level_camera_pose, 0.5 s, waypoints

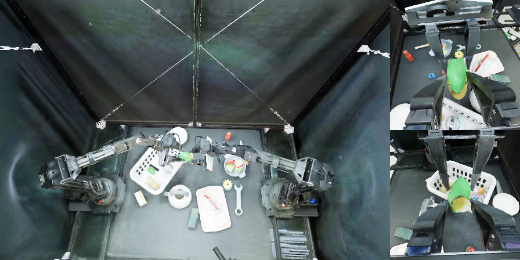R -9 973 351, -87 50 2, 4 4 100, 37. L -40 959 355, 85 51 -11, -11 -3 -99, 33. Camera 1248, 1 89 45, 100 -1 0
R498743338413550502504504600037 L490740339585551489489497401033

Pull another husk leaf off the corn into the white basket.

R497742338413549502504503600049 L490740339585551488488497401000
